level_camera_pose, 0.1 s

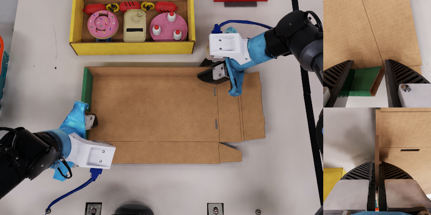R 101 668 277, -62 78 -2, -1 -3 -100, 2. L -176 656 118, 13 95 28, -31 31 -90, 42. Camera 834, -1 96 27, 100 1 0
R525667319438578498499497400002 L456664279513595528469531410042

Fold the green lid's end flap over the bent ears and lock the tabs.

R525667319438578498499497400000 L456665281513595528466531411037
